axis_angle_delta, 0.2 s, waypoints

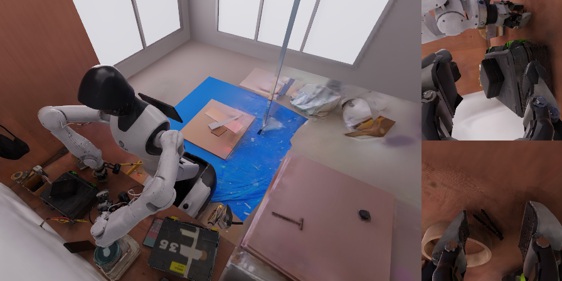R 235 -252 12, 3 -5 -100, 82 57 0, 53. L 351 39 248, -55 -76 -35, 13 33 -93, 65. Camera 473 769 1278, -55 -34 -76, -53 85 0

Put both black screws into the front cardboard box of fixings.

right position: 0.1 0.0 -0.2; rotation: 0.02 0.71 -0.70 0.6; gripper: 1.0
left position: 0.0 0.0 0.0; rotation: 0.60 -0.09 0.79 0.1; gripper: 6.6
